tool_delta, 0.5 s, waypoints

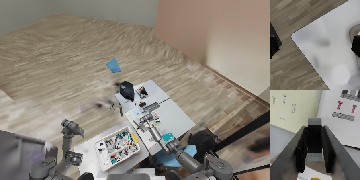R 54 1337 612, -6 97 22, 70 20 -68, 16. L -563 1219 462, 0 100 1, 100 0 4, 96. Camera 1431, 0 75 66, 100 -1 0

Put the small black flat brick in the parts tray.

R364447445496485515497
